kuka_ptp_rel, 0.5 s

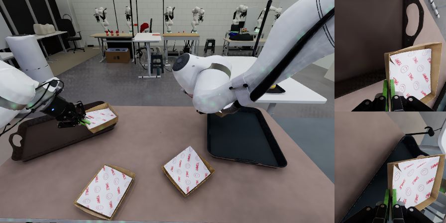R joints -3 19 33 -111 -59 117 29, 617 -248 92, 36 -53 -77, 43 -64 64, 8. L joints -39 -10 34 -147 -50 154 3, 514 320 88, 34 -45 -83, 50 -66 56, 7. Camera 12 -30 493, 82 0 -57, 0 -100 0

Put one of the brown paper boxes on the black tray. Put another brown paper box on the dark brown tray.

R: PTP_REL {A1 2.60, A2 5.65, A3 -2.55, A4 9.10, A5 3.35, A6 -9.79, A7 5.55}
R: GRIP(7.8)
L: PTP_REL {A1 1.36, A2 4.74, A3 3.38, A4 5.36, A5 -1.54, A6 -5.07, A7 4.10}
L: GRIP(6.9)
